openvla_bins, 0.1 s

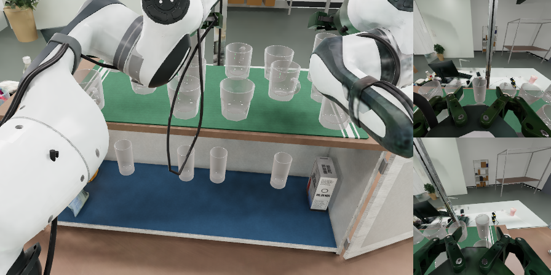R 308 -257 789, 9 -17 98, 99 12 -7, 88. L -35 -279 814, 8 -23 97, 100 5 -7, 87. Camera 903, 2 -79 -61

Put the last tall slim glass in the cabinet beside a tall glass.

128 127 129 129 128 128 255 128 128 129 128 128 128 254
